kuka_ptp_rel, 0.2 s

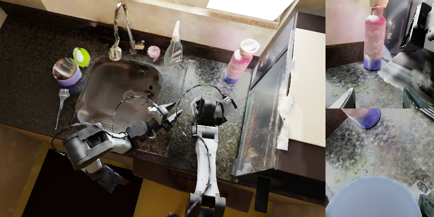R joints 27 107 84 -22 17 47, 480 -42 168, 74 5 -67, -29 -88 -38, 79. L joints -24 94 21 76 -6 -8, 381 80 175, 95 -31 5, -31 -94 14, 42. Camera 79 -62 1118, 27 19 -94, 56 -83 0

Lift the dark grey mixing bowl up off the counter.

R: PTP_REL {A1 -1.55, A2 3.76, A3 6.38, A4 -4.13, A5 -7.58, A6 3.42}
R: GRIP(76.5)
L: GRIP(41.6)
